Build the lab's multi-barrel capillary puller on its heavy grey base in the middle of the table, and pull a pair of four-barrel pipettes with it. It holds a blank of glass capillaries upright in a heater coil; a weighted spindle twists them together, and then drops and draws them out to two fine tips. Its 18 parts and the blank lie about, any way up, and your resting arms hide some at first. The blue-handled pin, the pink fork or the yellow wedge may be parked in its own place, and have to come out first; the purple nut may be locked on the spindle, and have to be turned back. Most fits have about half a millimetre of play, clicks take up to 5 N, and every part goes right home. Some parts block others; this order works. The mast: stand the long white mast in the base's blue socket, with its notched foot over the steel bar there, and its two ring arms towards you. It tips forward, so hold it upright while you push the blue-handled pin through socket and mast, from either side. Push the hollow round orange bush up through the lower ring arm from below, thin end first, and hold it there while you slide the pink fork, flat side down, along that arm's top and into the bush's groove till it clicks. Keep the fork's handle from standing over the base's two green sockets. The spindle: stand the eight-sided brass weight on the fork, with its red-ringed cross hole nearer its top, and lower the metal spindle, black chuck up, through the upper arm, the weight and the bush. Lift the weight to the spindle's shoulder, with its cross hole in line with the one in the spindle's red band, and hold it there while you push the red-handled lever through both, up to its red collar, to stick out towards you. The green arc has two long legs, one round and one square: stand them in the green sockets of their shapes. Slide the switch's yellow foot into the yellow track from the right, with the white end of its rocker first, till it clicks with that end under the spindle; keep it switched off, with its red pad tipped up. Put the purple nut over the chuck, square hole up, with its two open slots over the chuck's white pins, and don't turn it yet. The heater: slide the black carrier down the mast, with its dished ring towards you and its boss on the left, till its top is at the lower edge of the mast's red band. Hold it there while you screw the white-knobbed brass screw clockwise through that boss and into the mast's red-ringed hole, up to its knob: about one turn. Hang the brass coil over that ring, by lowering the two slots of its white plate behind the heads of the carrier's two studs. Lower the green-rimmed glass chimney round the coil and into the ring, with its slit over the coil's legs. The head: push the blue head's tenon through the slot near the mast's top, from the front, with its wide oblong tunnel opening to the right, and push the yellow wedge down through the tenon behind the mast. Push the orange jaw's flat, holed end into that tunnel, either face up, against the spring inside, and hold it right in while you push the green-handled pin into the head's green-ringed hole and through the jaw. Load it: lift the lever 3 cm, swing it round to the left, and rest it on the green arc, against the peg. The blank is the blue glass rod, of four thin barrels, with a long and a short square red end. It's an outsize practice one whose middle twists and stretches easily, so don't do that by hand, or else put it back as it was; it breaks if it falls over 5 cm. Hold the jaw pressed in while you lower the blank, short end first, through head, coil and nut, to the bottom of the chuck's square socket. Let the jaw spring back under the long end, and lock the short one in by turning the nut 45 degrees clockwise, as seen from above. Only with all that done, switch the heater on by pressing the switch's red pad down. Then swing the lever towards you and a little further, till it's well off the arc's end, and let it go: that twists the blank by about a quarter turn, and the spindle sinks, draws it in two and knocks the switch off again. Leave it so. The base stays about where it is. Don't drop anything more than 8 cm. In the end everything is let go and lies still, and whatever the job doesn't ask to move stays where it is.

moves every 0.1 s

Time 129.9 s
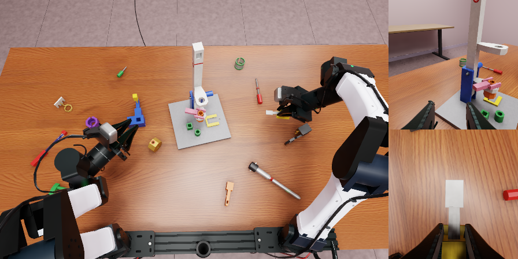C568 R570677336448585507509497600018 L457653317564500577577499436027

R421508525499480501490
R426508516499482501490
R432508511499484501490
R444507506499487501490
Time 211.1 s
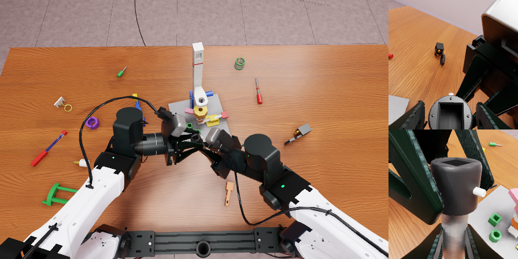C568 R505655298422543546550499587018 L505646302596523517524469408042

hold
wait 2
L501500500500501499460
L501500500500501499460
L500500500499501500474
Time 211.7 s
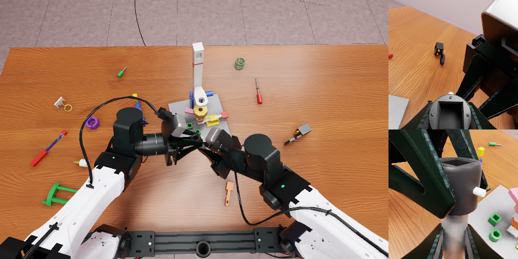C568 R505655298422543546550499586018 L505646302596523517524469408027

L500500500500500500474
L501499500500501499474
hold
hold
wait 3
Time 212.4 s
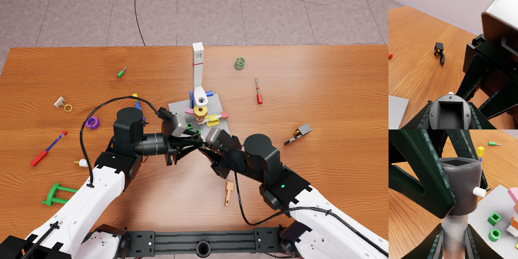C568 R505656299422543546551499586018 L505646302596522517523469408027

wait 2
R501501500
R502502499
R502503499500500500532
R502503499500500500532
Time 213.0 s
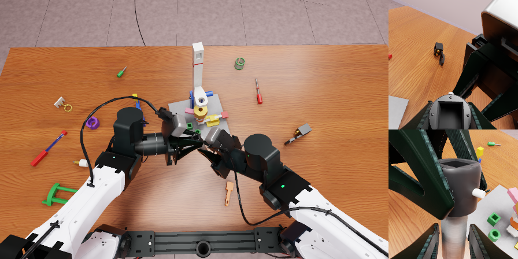C568 R505655299422543546551499586037 L506646302596522516523469408027

R502503499499500500523
R502504499
R502503499
R502503499
R512503492
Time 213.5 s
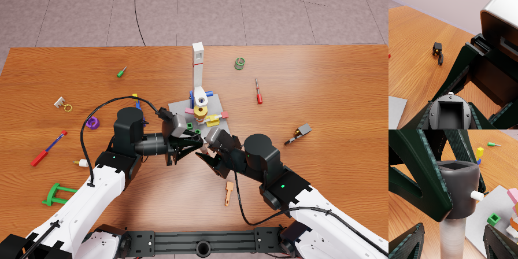C568 R505655299422543546551499586048 L506646302596522516522468408027

R522502486498500498500
R528497481498497499500
R529496482498495500500
R523495486500489503500
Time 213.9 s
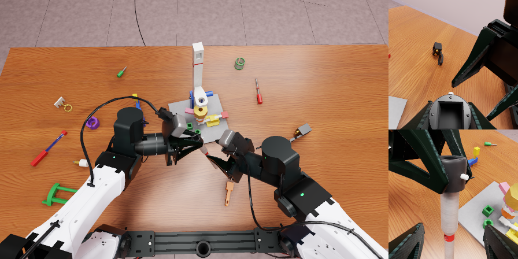C568 R513650295422542546551499586048 L506646302596522516522468408027

R516493488501482505500
R515491487502477509500
R515483483504473513500
R516478495506475516500
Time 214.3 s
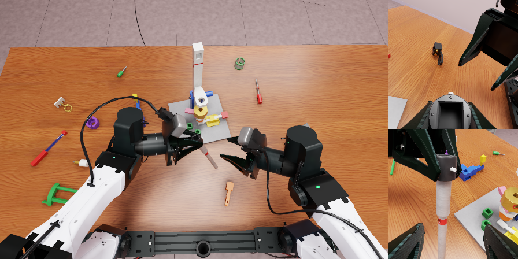C568 R521647296413535536538501592048 L506646302596522516522468408027

R515474506507477518500
R514482533506485516500
R513490553505492513500
R514503558502498509500 L503491505500499501490
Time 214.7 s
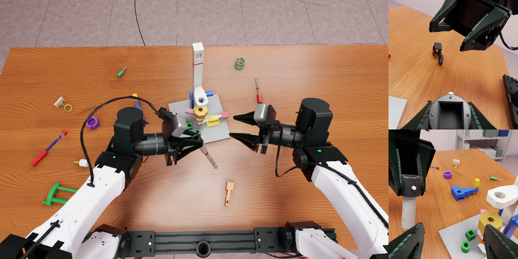C568 R526643312406520528528497596048 L506646302596522516523468408027

R516513555498501506500 L507484510499498502490
R515513542496501505500 L514465518499497504490
R514514532495501505500 L521449524500497505490
R510509515496500504500 L523434529503493507490
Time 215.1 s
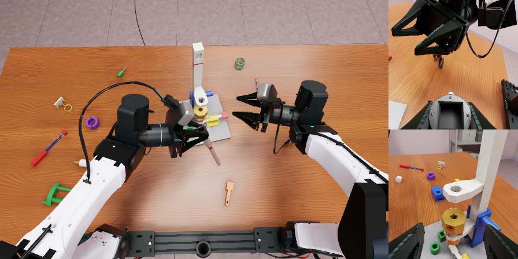C568 R530647327406517531531498595048 L510636305595528516526465410027

R506505504496500503500 L522429533504489510490
R504501499497499502500 L514425534508482513490
R504501499497499502500 L506422534511477516490
R503501498497500502500 L494432542512472517490
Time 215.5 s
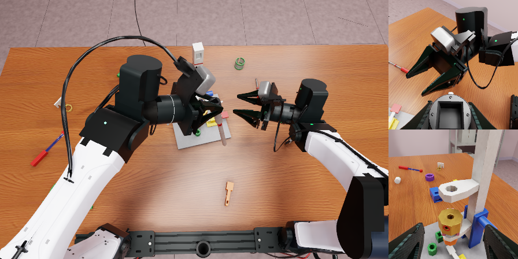C568 R530647328406516531531498595048 L515611312586540531543474414027

R504504498497500502500 L486441551512468518490
R504504497496500501500 L479460558510466517490
R504506497496500501500 L475472559508465517490
R504505497496500501500 L476483550507470514490
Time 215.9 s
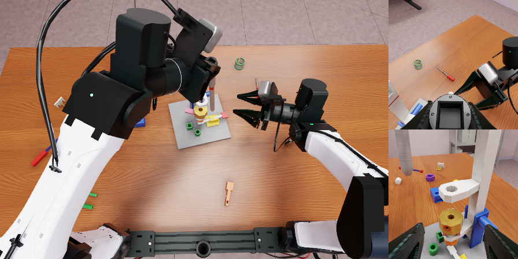C568 R530647328406516531531499595048 L510597327565549558570491429027

R504504498 L479489541506475511490
R504504498 L487503529505483508490
R504504498 L495514521503489505490
R504504498 L501523516502494503490
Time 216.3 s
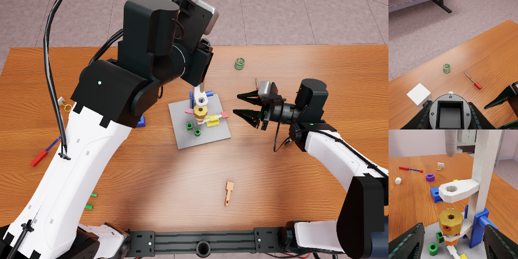C568 R530647328406516531531499595048 L506597336552549570581499441027

R504504498 L503533512498496503490
R503504497 L502523506498497502490
R502504497 L501510502
R501504497 L501502501
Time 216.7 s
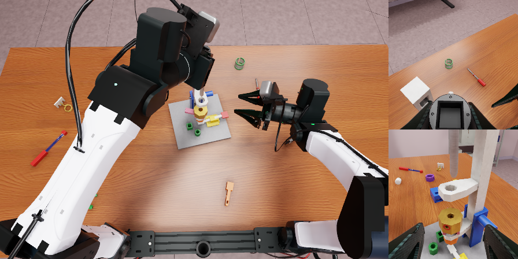C568 R531647328406516531531500595048 L507604338550551570582499442027

R500504498
R500504498
R500504498
R500504498
R500504498
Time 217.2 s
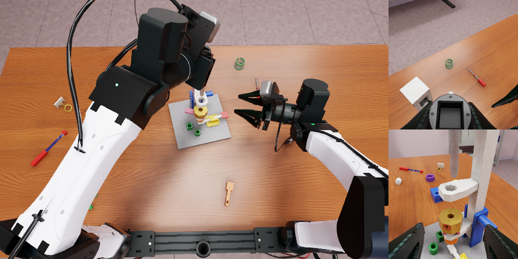C568 R531647328406516531531500595048 L507604338549551571582500443027

R500504498
R500504498
R500504498
R500503498
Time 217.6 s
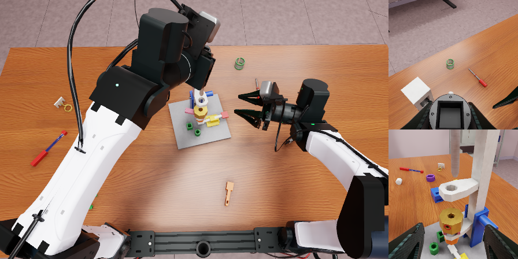C568 R531647328406516530531500595048 L507603338549551571582500443027

R501503498
R501503498
R500503498
R500503499
R500503499
R500503499
R500503499
R500502498
R500502498
R500502498
R500502499
R500502499
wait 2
L500504500
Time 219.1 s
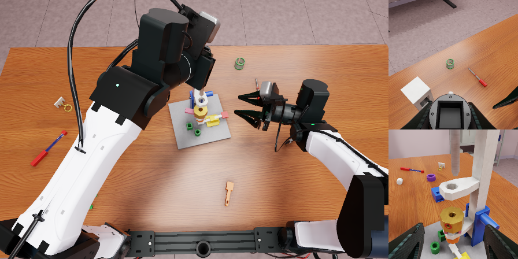C568 R531647328406516530531501595048 L507604338549551571582500443027

L500506499499500501490
L500509498
L500505498
L499506498
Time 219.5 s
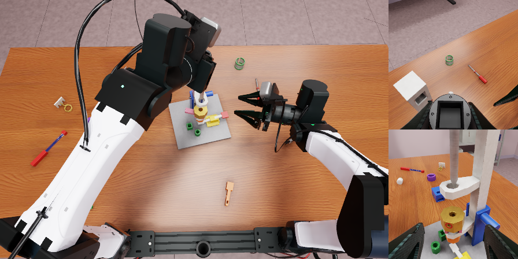C568 R531647328406516530531501595048 L507608338548553570582500443027

L499503498
L498504498500500501490
L498500497
L498499497
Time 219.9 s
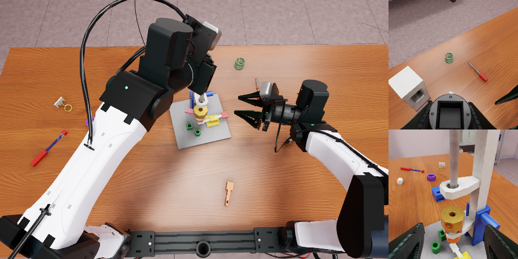C568 R531648328406516530531501595048 L508610339548554569582500443027

L498501497
L497503497
L497499497
L497497496
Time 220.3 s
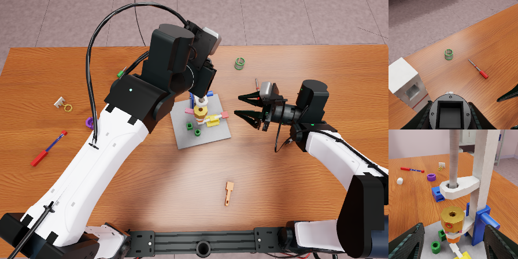C568 R531648328406516530531501595048 L508614339548555568582500443027

L497497496
L496498497
L497498497
L497499497
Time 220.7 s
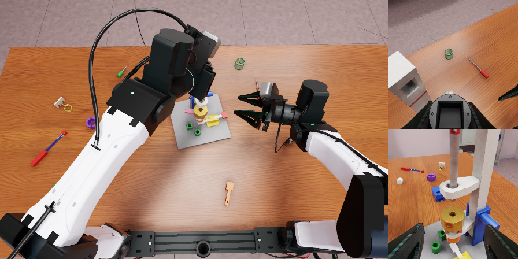C568 R531648328406516530531501595048 L508616339548555569582500443027

L497499497
L497499497
L497498497
L497498497
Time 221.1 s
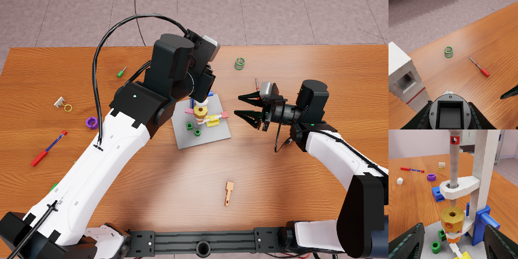C568 R531648328406516530531501595048 L508619339548555569582500443027

L497499497
L497499497
L496499497
L497499497
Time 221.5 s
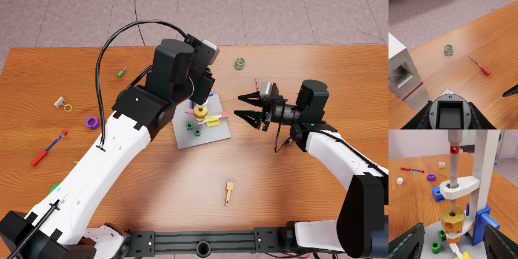C568 R531648328406516530531501595048 L508622339548555569582500443027

L497499497
L497499497
L497499497
L497495497
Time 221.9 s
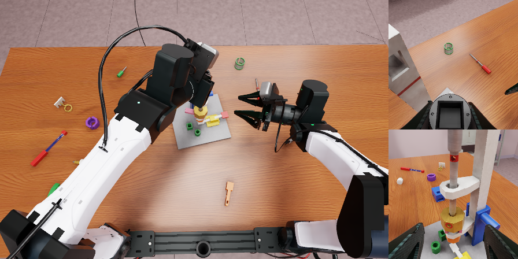C568 R531648328406516530531501595048 L508625338548555569582500443027

L497493497
L497490498
L497490498503499499490
L497490498
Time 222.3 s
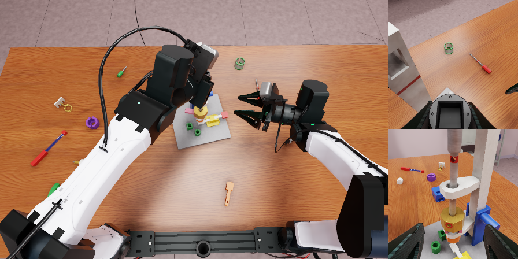C568 R531648328406516530531501595048 L508625338548555569582500443027

L497491497
L497491497
L498491498
L498491498
L498491498
L498491498
L498491498
L497491498
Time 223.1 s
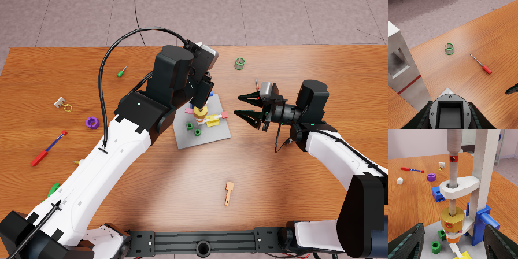C568 R531648328406516530531501595048 L508624338548554569582500443027

L498492498
L498495499
L499497500
L499498500
L499498500
L499498500
L499498500
L499498500
L499498500
L499498500
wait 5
L500502500
L500505499
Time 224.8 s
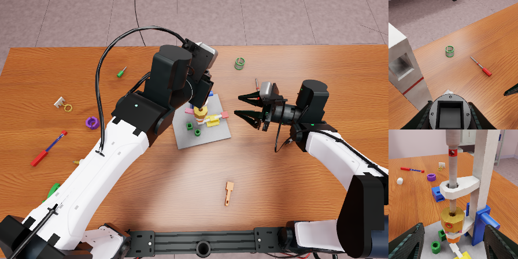C568 R531648328406516530531501595049 L507623338548552570583501444027

L500506499
L500509499500501501490
L500511499
L501510499
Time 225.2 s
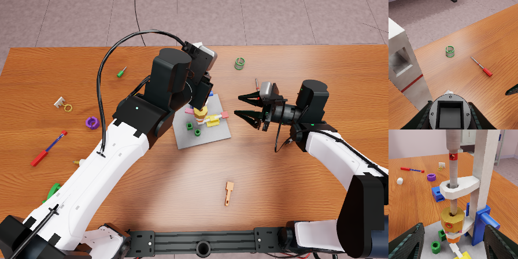C568 R531648328406516530531501595049 L507624338548552571583501444027

L500510499
L501510499
L501510499
L501512499
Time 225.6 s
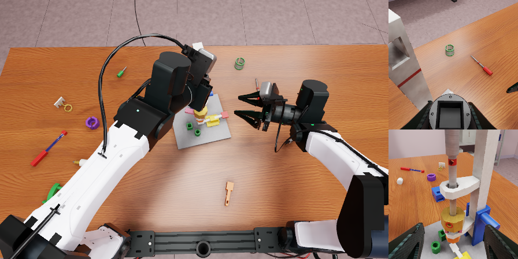C568 R531648328406516530531501595049 L507626337548552571583500444027

L501513499
L501514499
L500513499499501502490
L500512499
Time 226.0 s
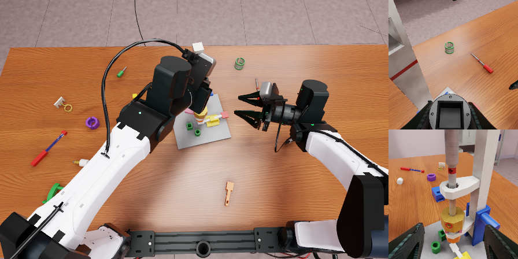C568 R531648328406516530531501595049 L507629337548552571583500444027

L500513499498501502490
L500515499498501502490
L500515499498501502490
L500516499497501502490
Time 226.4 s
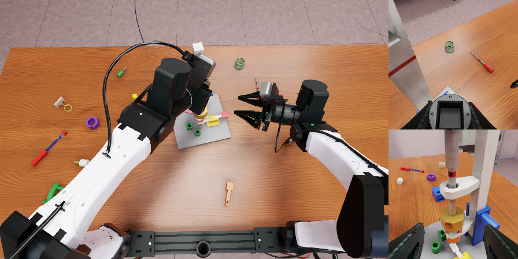C568 R531648328406516530531501595049 L507631337548552570583500444027

L500517499498501502490
L500519499498501502490
L500520499498501502490
L500519499498501502490
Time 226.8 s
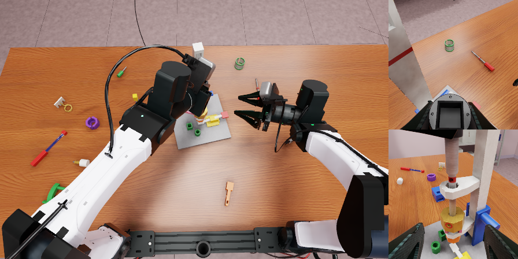C568 R531648328406516530531501595049 L507633337548552571583500444027

L500520499497501502490
L500520498497501503490
L500520499497501503490
L500522499497501503490
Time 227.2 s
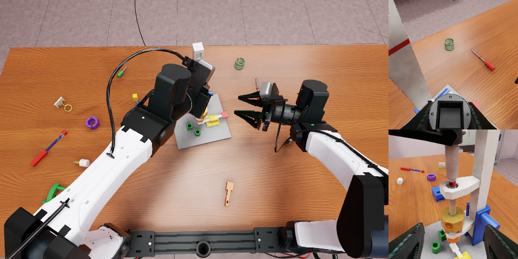C568 R531648328406516530531501595049 L507635337548552571583500444027

L500524499497501503490
L500525499497501503490
L500524499497501503490
L500524499497501503490
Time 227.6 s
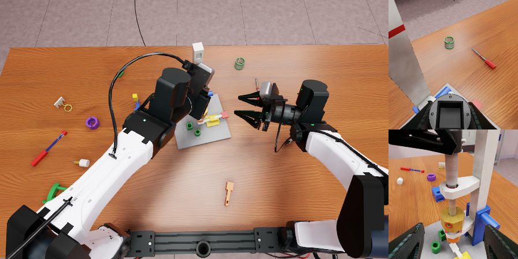C568 R531648328406516530531501595049 L507637337548551571583500444027

L500525499497501503490
L500525499497501503490
L500525499497501503490
L500527499496501503490
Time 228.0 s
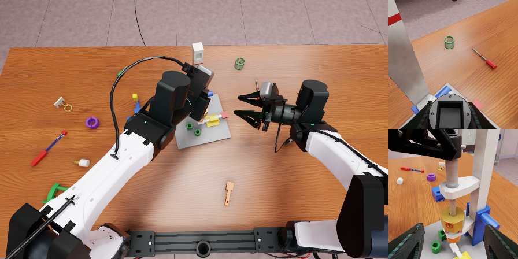C568 R531648328406516530531501595049 L507639337549551571583500444027

L500529498496501503490
L500530499496501503490
L500531498495501504490
L500531498495501504490
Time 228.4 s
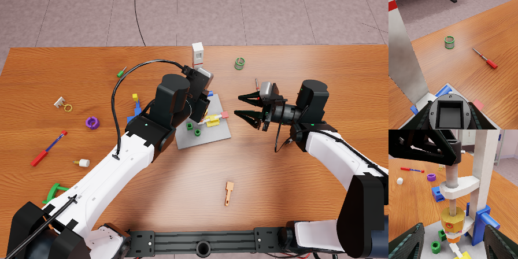C568 R531648328406516530531501595049 L507641337549549572583501444027

L500533498495501504490
L500536498494501504490
L500537498494501504490
L500538498494501504490
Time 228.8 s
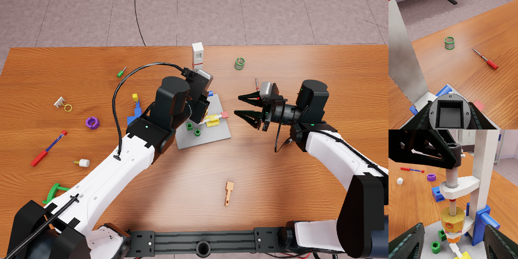C568 R531648328406516530531501595049 L507642337549548573583501444027

L500540498493501505490
L500541498493501505490
L500536497494501504490
L501528498495501504490
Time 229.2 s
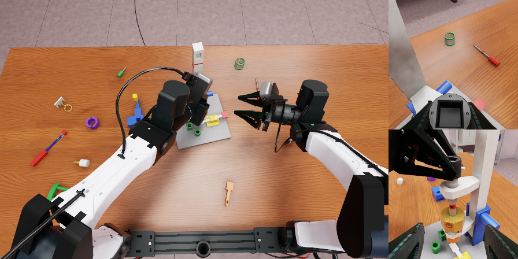C568 R531648328406516530531501595049 L507646337549549572583501444027

L501522499495501503490
L501518499496501503490
L502516500497501503490
L502516500497501503490
L502516500497501503490
L502516500497501503490
L502516500497501503490
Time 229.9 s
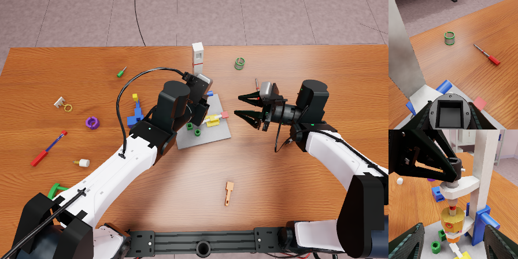C568 R531648328406516530531501595049 L507647338549549572583501444027

L501515499497501502490
L501512499497501502490
L500511499498501502490
L500510499498501502490
L500510499498501502490
L500510499498501502490
L500510499498501502490
L500510499498501502490
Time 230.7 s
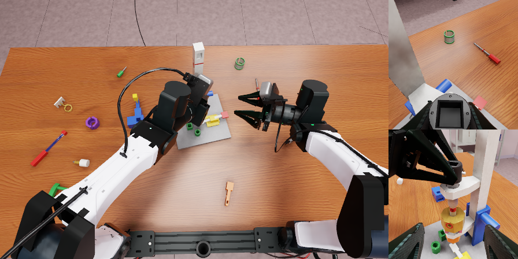C568 R531648328406516530531501595049 L507648338549550572582501443027

L500510499
L500509499
L500509499
R503507507498505498500 L500507498498500501490
R505515515495510496500 L500506498498500500490
R511528527491519493500 L500506498498500500532
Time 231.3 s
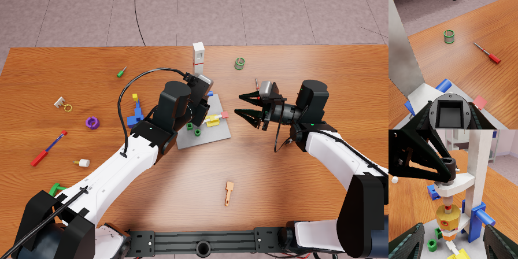C568 R532649330408519535536502593049 L507648338549550572582501443031

R516539536487526491500 L500506498498500500532
R526551544484535489500 L493501489497500500525
R534557548482541488500 L487490480
R542559545482547488500 L481480478499500497500
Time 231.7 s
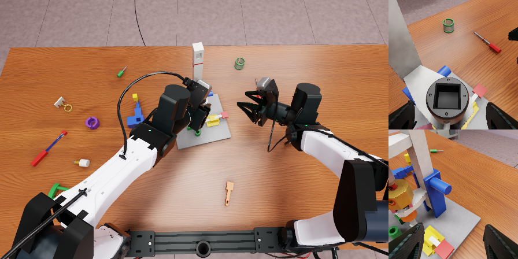C568 R540663343427535559565509576049 L505652334547556569582501443058

R549559542483550488500 L481465484503501493500
R555553534485551488500 L480449498509502486500
R559549527487550489500 L476447506512503481500
R555540519491545490500 L471462509512504481500
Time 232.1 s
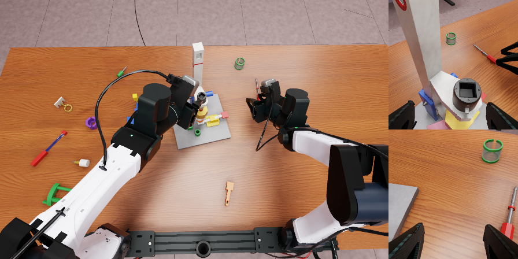C568 R554680353465552578593507536049 L498642335553544573582497443058

R551534514494540491500 L468475508511506482500
R536530512496529494500 L464491503510506485500
R523527513498519496500 L462501499509505486500
R510517510499511497500 L457511491509505488500
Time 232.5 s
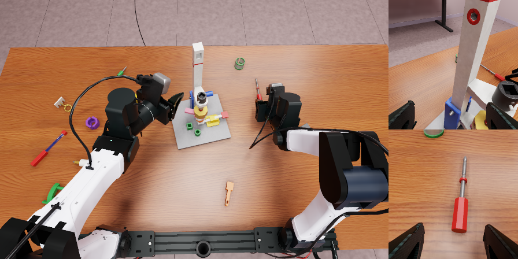C568 R565691355491558581600502509049 L484642338558526577581493441058

R503505508501506498500 L453517486509505489500
R500493510503503499500 L449521474509506490500
R499492510503501499500 L450522464510506492500
R498493509503501500500 L459518455509507494500
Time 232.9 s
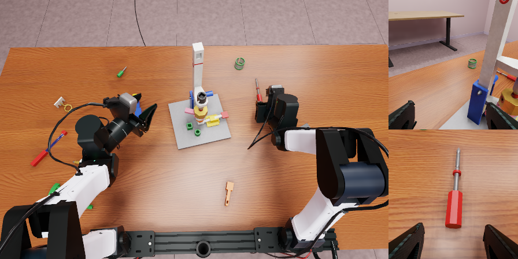C568 R566692355494559581600501506049 L465649332558509581581496442058

R498493509503501500500 L469515451508508496500
R498493509503501500500 L481508456507508497500
R498493509503500499500 L489505463505508498500
R498493509503500499500 L497501477502507498500
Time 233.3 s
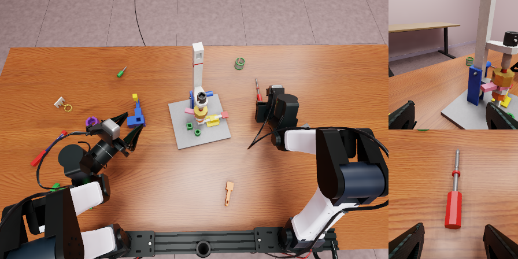C568 R566692356495559581600502505049 L457654320561502579579500439058

R498493509 L500497487500505498500
R497493509 L500494494501503498500
R497493508 L499493496
R497494508 L498493497
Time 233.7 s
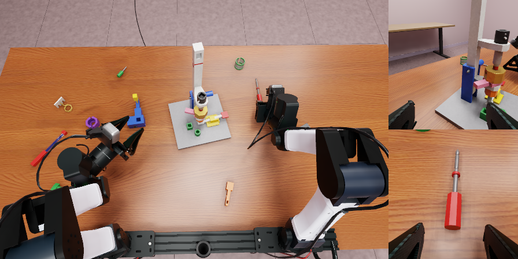C568 R566692356495558581600501505049 L458654318564502577577500436058

R497494508 L497494498
R497494508 L497493498
R498494508 L497493498
R498494508 L497493498
R498495506 L497493499
